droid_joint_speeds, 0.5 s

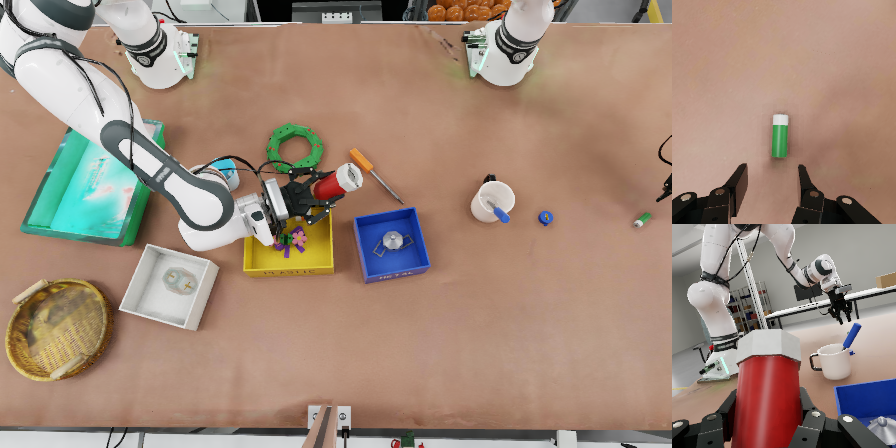R joints -7 55 44 -96 64 120 -123, 472 19 184, -38 92 -6, 91 36 -22, 53. L joints 20 26 19 -118 -35 137 115, 477 869 70, 17 -21 -96, -78 -63 0, 46. Camera 860 33 1039, -32 -1 -95, 0 100 -1

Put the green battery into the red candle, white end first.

[0.00, 0.00, 0.00, 0.01, -0.01, 0.00, 0.01, 0.85, -0.01, 0.03, -0.01, -0.02, -0.02, 0.05, 0.03, 0.48]
